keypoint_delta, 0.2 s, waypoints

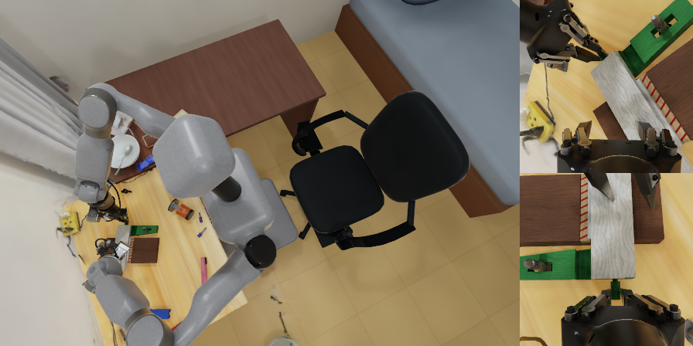R -622 1188 144, 1 96 -27, -100 1 -1, 14. L -639 1141 28, -44 85 31, 69 53 -48, 63. Camera 1188, 0 95 31, 100 0 0

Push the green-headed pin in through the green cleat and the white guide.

R500500497486500499513500500 L501504499500497501505503497
